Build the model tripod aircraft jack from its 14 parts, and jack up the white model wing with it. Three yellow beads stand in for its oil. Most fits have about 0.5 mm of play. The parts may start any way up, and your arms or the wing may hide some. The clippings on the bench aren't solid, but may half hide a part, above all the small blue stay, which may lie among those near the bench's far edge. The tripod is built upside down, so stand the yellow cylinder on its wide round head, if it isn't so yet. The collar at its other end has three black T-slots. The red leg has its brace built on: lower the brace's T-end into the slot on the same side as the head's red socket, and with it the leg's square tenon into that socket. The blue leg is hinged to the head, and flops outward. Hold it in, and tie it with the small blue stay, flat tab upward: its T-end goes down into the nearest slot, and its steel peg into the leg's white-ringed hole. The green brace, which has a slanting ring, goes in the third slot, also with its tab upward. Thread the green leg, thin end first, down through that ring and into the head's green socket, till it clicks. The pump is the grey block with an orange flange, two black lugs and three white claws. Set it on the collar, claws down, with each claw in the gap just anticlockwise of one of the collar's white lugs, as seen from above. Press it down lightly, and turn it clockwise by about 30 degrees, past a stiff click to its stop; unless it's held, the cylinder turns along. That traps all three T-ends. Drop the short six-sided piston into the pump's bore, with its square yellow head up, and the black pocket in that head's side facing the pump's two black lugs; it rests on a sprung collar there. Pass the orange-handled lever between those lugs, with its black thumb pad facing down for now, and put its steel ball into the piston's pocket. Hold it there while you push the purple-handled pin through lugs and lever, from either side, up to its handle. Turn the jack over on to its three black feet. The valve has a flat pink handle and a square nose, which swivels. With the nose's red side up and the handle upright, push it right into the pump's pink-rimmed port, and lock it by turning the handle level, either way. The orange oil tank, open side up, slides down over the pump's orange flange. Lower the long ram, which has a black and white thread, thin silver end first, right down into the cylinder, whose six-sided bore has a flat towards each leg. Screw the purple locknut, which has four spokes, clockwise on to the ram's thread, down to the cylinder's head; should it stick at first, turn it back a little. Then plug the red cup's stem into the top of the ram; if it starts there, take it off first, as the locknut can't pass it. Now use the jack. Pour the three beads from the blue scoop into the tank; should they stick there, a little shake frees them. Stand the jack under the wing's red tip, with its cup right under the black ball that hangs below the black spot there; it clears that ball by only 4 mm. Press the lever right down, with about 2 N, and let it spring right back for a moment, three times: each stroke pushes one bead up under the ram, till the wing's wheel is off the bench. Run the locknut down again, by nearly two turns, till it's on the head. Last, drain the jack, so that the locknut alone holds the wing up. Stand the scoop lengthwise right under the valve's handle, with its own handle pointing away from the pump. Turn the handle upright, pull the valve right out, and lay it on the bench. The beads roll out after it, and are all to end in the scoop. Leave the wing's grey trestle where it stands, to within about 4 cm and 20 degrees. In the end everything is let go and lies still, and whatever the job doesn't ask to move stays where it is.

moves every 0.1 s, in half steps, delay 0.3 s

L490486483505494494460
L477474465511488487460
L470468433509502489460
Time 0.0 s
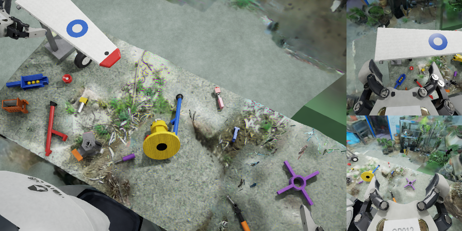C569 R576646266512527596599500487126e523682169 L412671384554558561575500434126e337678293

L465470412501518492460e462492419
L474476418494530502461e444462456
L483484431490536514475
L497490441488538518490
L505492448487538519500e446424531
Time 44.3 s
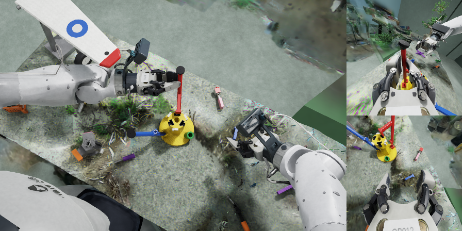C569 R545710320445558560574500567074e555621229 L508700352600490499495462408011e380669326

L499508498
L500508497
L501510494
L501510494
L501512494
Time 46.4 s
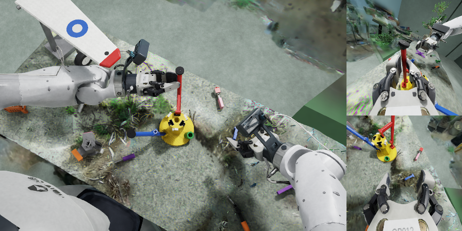C569 R545710320445558560574500567074e555621229 L507701352599490499495462408011e380670326

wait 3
L500500500501500502490
L499502498502502506490
L499504498
L500504500
L500508497
L500508497
L501508494
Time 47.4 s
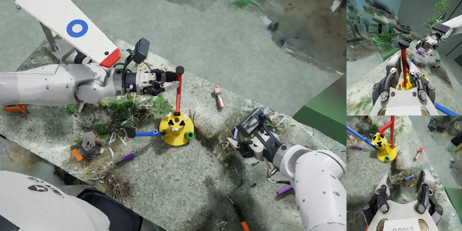C569 R545710320445558560574500567074e555621229 L507701352600491499496462408011e379669327

L501510494
L501514494
L501516494
L499518496
L499522496
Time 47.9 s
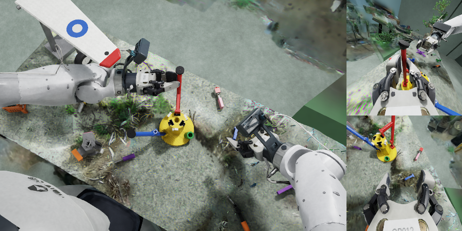C569 R545710320445558560574500567074e555621229 L507701352600491499496462407011e380669326

L498526494
L500500500500500500490
hold
hold
hold
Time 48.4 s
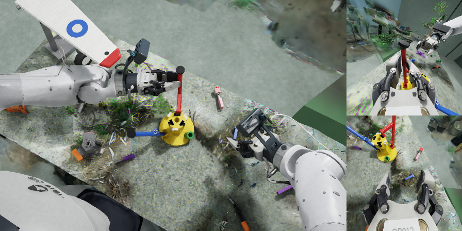C569 R545710320445558560574500567074e555621229 L508701353599489499495462408011e381670326

hold
L500496500
L500490500
L500492500
L501494502
hold
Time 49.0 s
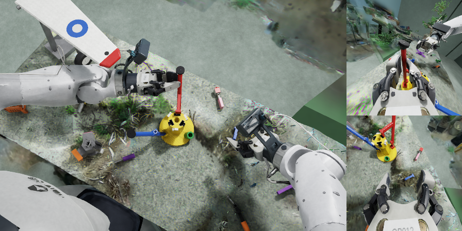C569 R545710320445558560574500567074e555621229 L508701352599490499495462408011e381670326

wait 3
L499500496
L497502490500502503490
L499502491
L498502497
hold
hold
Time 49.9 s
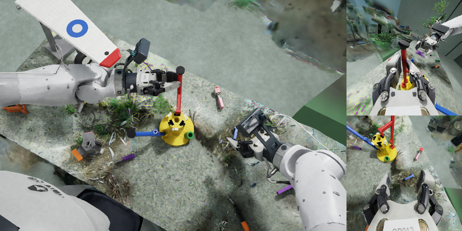C569 R545710320445558560574500567074e555621229 L508700352600491498495462408011e380669327

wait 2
L502502499
L503500500501498502490
L503502500
L500502497
L500506497
L500508497
L500510497
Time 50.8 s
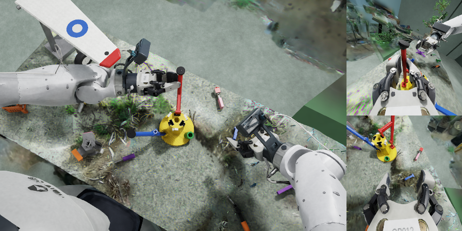C569 R545710320445558560574500567074e555621229 L508701352600492499496462408011e379669327

L500510497
L500512497
L500516497
L499518496
L500500500500500500490
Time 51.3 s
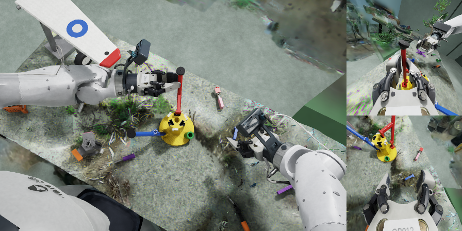C569 R545710320445558560574500567074e555621229 L508701352600491499496462407011e380670326

hold
hold
hold
hold
L500496500
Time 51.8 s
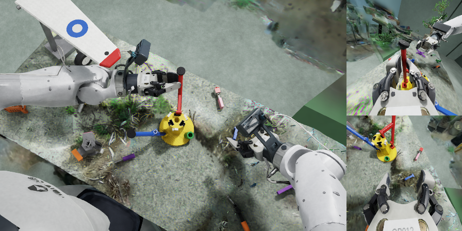C569 R545710320445558560574500567074e555621229 L508701352600490499495462408011e381670326

L500490500
L501490502
L501492502
L501496502
L501496502
L500496500
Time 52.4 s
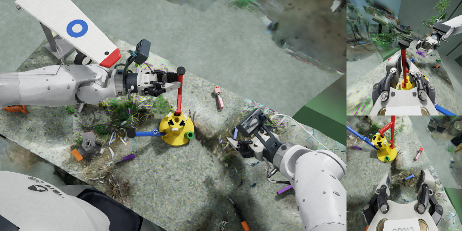C569 R545710320445558560574500567074e555621229 L508701352600491499496462407011e380669326

L500496500
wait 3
L497500500
L496500498
L495502496
L495504496500502503490
L496506498
L497506500
L499508498
L499510498
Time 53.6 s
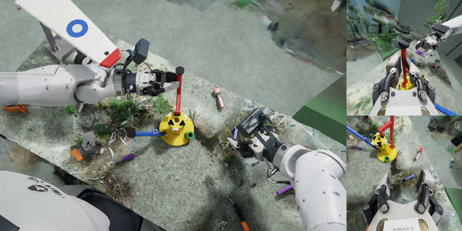C569 R545710320445558560574500567074e555621229 L507700352600491499495462408011e379669327

L501510494
L501512494
L501514494
L501516494
L500518493
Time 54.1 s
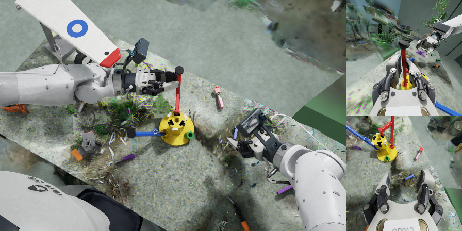C569 R545710320445558560574500567074e555621229 L507701352600491499495462408011e379669327

L498522494
L500500500500500500490
hold
hold
hold
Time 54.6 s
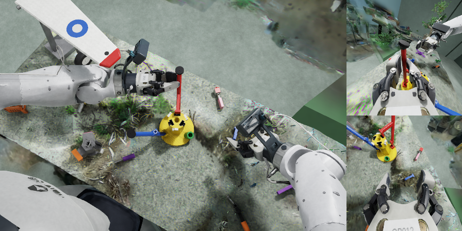C569 R545710320445558560574500567074e555621229 L507701352599490499495462408011e380670326

hold
L500496500
L500490500
L500490500
L500494500
hold
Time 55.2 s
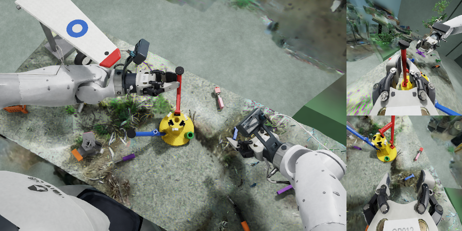C569 R545710320445558560574500567074e555621229 L507701352600490499495462408011e380670326

hold
L500500497
L502502496
L501502494
L500504493500502503490
L500506493
L500506497
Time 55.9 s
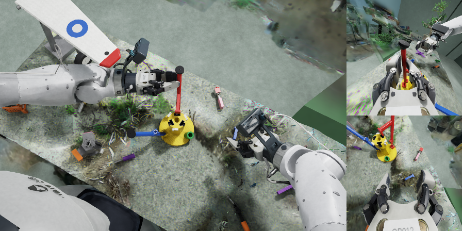C569 R545710320445558560574500567074e555621229 L507700352600490499495462408011e379669327

L500508497
L500508497
L499510496
L501510494
L501512494
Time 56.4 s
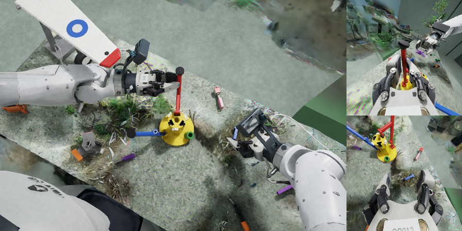C569 R545710320445558560574500567074e555621229 L507701352600491498495462408011e379669326

L501516494
L499520496
L498522494
L500500500500500500490
hold
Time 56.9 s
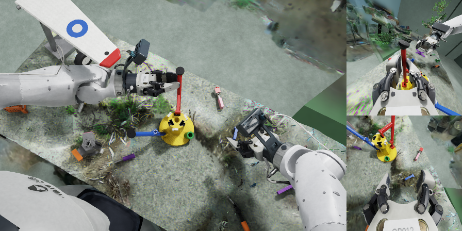C569 R545710320445558560574500567074e555621229 L508701352599490498495462408011e380670326

hold
hold
hold
L500496500
L500490500
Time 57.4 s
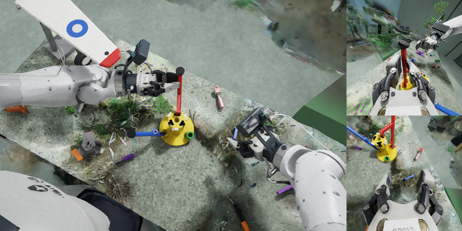C569 R545710320445558560574500567074e555621229 L508701352599490498494462408011e381670326

L500492500
L500494500
hold
hold
L500498497
L499500496501500504490
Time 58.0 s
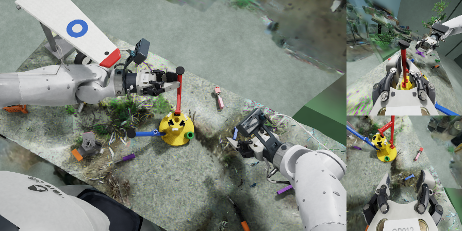C569 R545710320445558560574500567074e555621229 L508701352599490498495462408011e380669326

hold
hold
hold
hold
hold
hold
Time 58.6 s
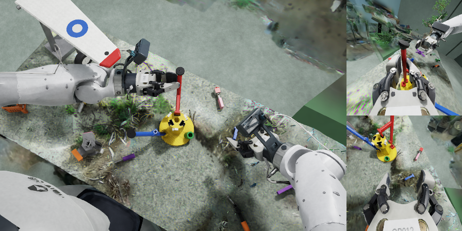C569 R545710320445558560574500567074e555621229 L507701351600492498495462408011e379669327

L502502499
L500504500
L500504500
L502504499
L500506497
L500506497
L500506497
L499506496
L499508496
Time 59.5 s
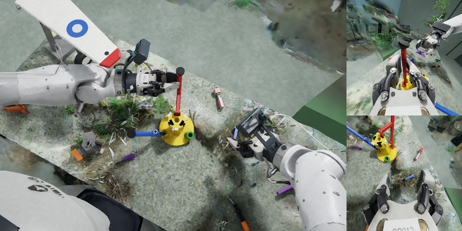C569 R545710320445558560574500567074e555621229 L507701352600492498495462408011e380669327

L499508496
L500508497
L499508496
L498508497
L498508497
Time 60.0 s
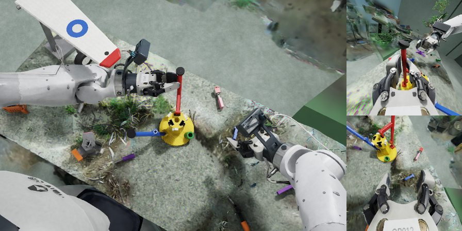C569 R545710320445558560574500567074e555621229 L508701352600491498495462408011e380669326

L498508497
L498508497
L500500500
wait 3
L500496503
L500496503
L501496502
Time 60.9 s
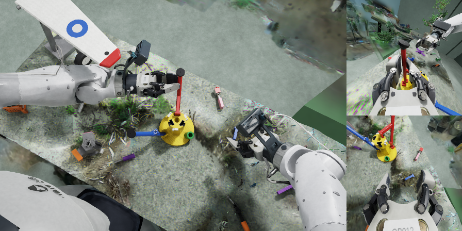C569 R545710320445558560574500567074e555621229 L508702351600492498495462408011e380669326

hold
L500498503500498497490
L498500501
L498506501
L500508500
L500508500
L499508498
L499508498
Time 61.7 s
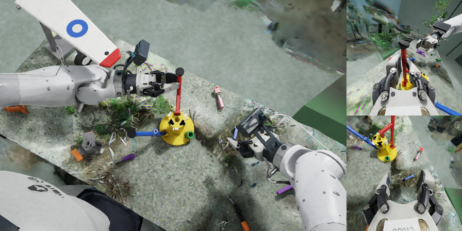C569 R545710320445558560574500567074e555621229 L507702352600491499496462408011e380670326

L500508497
L500510497
L500510497
L500510497
L500510497
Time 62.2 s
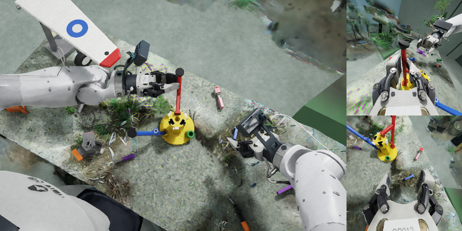C569 R545710320445558560574500567074e555621229 L507703352600491499496462407011e381670326

L499510496
L499510496
L499508496
L499506496
L499504496
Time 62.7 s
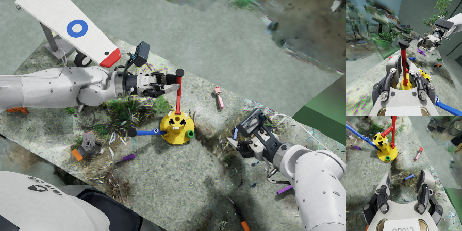C569 R545710320445558560574500567074e555621229 L507705352600491499496462407011e381671325

L499504496
L500504497
L500504497
hold
hold
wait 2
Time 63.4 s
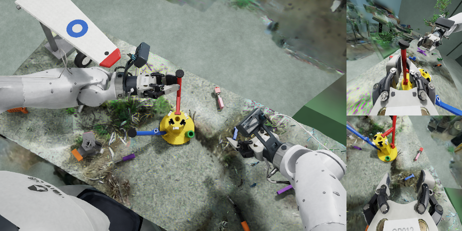C569 R545710320445558560574500567074e555621229 L507706352600491499496462407011e382671325

L500500500499500498514
L500500500499500498510
L500500500500500500508
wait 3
L482502503
L471502504
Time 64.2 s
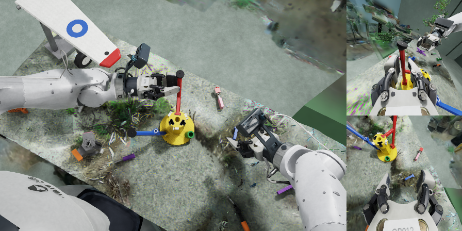C569 R545710320445558560574500567074e555621229 L507706351600491499495462408020e381671325

L468504503
L483502497
L485502496
L485500496
L483502500
L486502498
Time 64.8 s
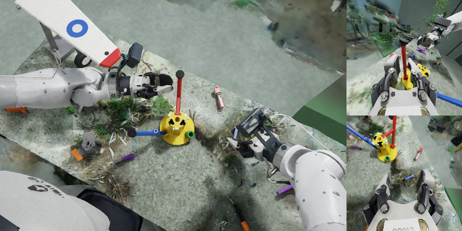C569 R545710320445558560574500567074e555621229 L502706352600491499496462408020e377671325

L486502498
L486502498
L487500499
L493500497
L498500497
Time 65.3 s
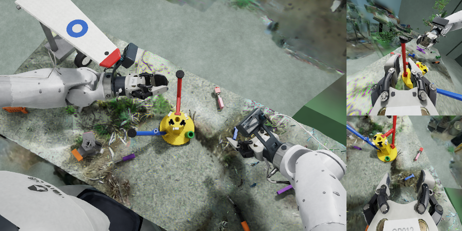C569 R545710320445558560574500567074e555621229 L499706352600491499496462407020e374670326

hold
hold
hold
R504498499490508497468 L487518492509504506524
R508494497480516497468 L474538487519506513524
R506492498468524493479 L455554478532506521515
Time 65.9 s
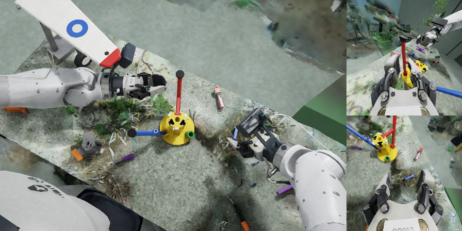C569 R545710320445558560574500567074e554620229 L497706352600491499496462408020e372670326

R507500500461532491500 L446558465543506526500
R504504499457534488500 L439542452547502528500
R503508498456536490500 L439524442546500526500
R503510500456536490500 L440494422541496527500
R504514502456534490500 L440478408537490528500e408462477
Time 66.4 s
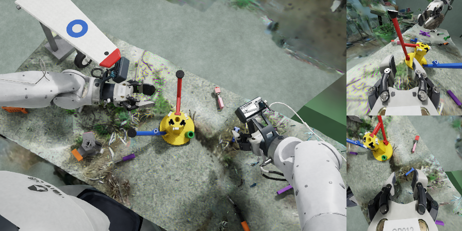C569 R547710320461574554587512547043e550610232 L488718346599509495496488401043e364666326

R505516504457534488500e465492554 L456464386516494526500e427472476
R503518505457536488500e468506555 L472464378496496525500
R499520508457536491500 L483430407487506509500
R498522511457534491500 L484404433481514494500
R500528510459536490500 L483408476492508489500
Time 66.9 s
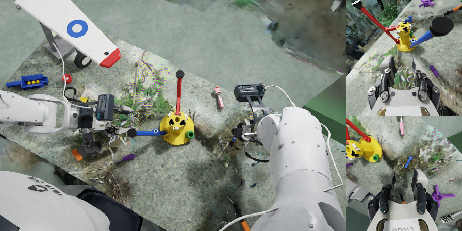C569 R549713320483594529598515509043e539603246 L474717326593536507501516401043e345657323

R500532510459536490500 L483420490505502489500
R500534507467528492500 L488458496504500495500
R500534507477520495500 L497482500
R500522503489510498500 L501496502
R501510504 L501496502
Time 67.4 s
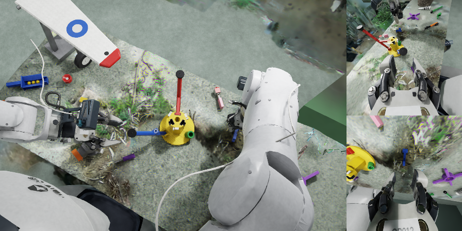C569 R549719321495600495596503473043e530612262 L469700314594534499495509401043e337649321

L502496503
L502496503
hold
hold
hold
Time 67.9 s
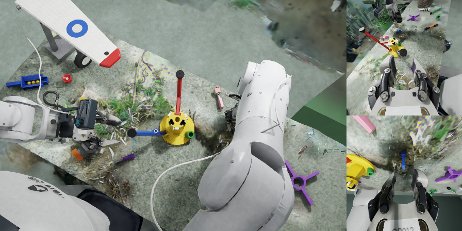C569 R549722322496599488594500466043e528619267 L469698314594533499495509401043e336648321

R497522500498500501478 L522510499502500499495
R496544498498500501478 L543518499502500499495
R495536496498498501486 L533514498
R496522498 L519508499
R500516500 L516508501
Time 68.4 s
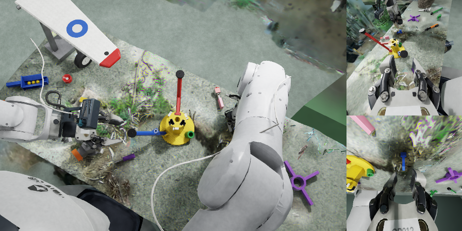C569 R549725322496599488594500466029e528620267 L472699314595533499496510401041e338650321

R500520497 L519508499
R500520497 L519510499
R502514499500500500478 L512506499500500500461
R502506499500500500478 L503504500500500500461
R503500500500500500489 L500504500500500500475
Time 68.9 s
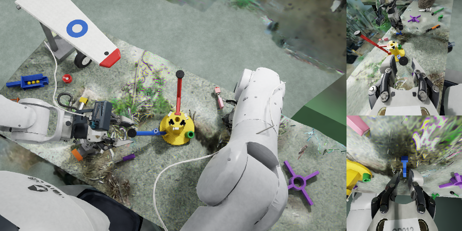C569 R548731321495599487594500467021e528624269 L477701314595532499495510401039e343654323

R502500499500500500493 L500504500500500500476
R502500499499500498493 L500504500500500500476
R502500499500500500493 L499502498500500500476
L499502498
hold
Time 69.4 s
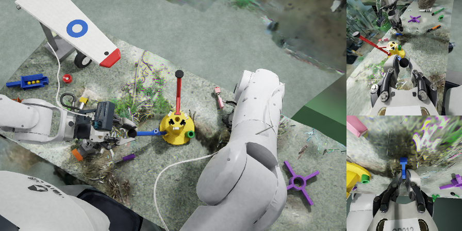C569 R548732321495599487594500467007e528626269 L479701314595532499495510401025e344655324

R500488500
R500478500
R501474502
R501484502
R500488500
R500488500
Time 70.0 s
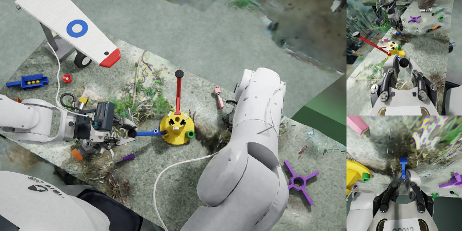C569 R548730321495599487594500467007e528624268 L478701314595532499495510401025e344655324

R501484502
R501486502
R500486500
R498486501e491488504
R498490501e491490504
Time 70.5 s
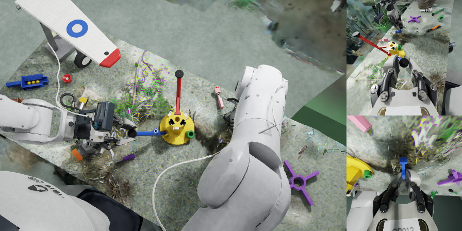C569 R548727321495599487594500467007e528622268 L478701314595532499496510401025e344655324

R503494500
hold
hold
hold
R487476502500504500493 L508496504496500508490
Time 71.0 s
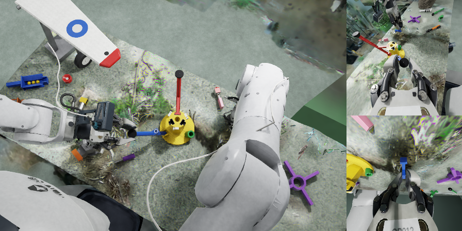C569 R548725321495599487594500467007e526619268 L478701314595532499496510401025e345655324

R471454501498510501493 L516492508493500515490
R439432504498522501493 L522486514493500517490
R413422505497534500493 L523484515493500517490
R394428509497538500493 L524484517494500516490
R388438508497538500493 L524486517493500515490
R381454506497540500493 L516490513497500510490
R379462505497542500493e480466489 L509494509
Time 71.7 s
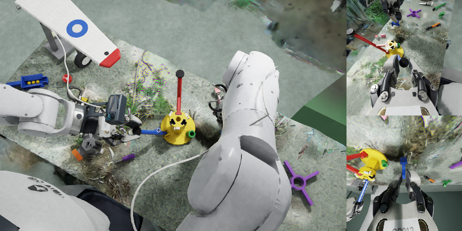C569 R535712321492599486585499448007e523608266 L482700315590544496494502400025e349654327

R376480505496542501493e480480497 L503496508
R370494507497544502493 L502496506
R404520502497532500493 L502496506
R434536497497518500493 L502496506
R470528496498508501493e467502516 L502496506
